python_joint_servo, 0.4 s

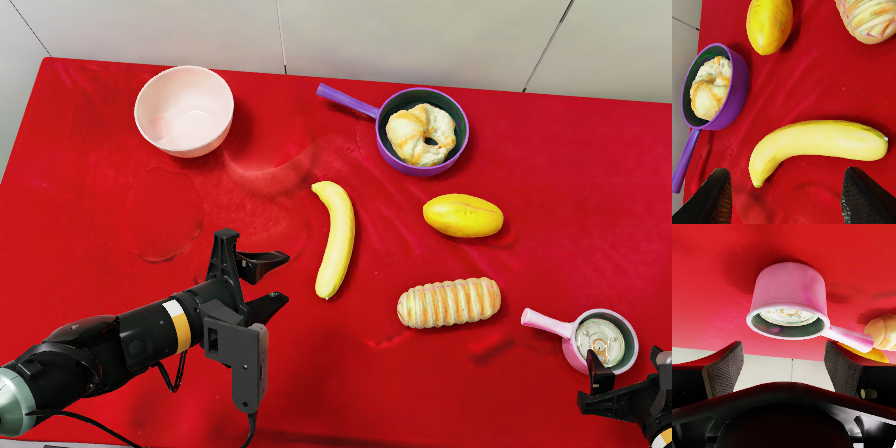R joints -63 77 -2 -85 -44 19, 204 -375 97, 73 4 -68, -11 99 -7, 74. L joints -31 78 -25 51 -23 19, 253 70 191, 53 -64 -55, -72 0 -70, 48. Camera 73 -12 863, 35 2 -93, 7 -100 0
right.servo_j([-1.108, 1.348, -0.038, -1.484, -0.771, 0.331])
right.gripper.move(0.074)
left.servo_j([-0.543, 1.369, -0.433, 0.892, -0.408, 0.329])
left.gripper.move(0.048)

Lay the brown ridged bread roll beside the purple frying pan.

right.servo_j([-0.941, 1.040, -0.006, -1.579, -0.645, 0.475])
right.gripper.move(0.082)
left.servo_j([-0.515, 1.438, -0.582, 0.796, -0.056, 0.481])
left.gripper.move(0.041)
